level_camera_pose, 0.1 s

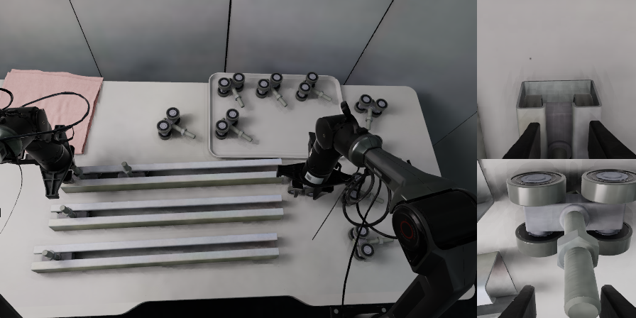R 226 778 282, -2 98 -20, 99 0 -12, 39. L -324 789 315, 0 100 0, -9 0 100, 30. Camera 843, 8 90 42, 100 -9 0
R556695320498598480599500488039 L419697329500600500491500600030

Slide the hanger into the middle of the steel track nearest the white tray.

R558692325500600495599499488040 L419701327501600498492502600030
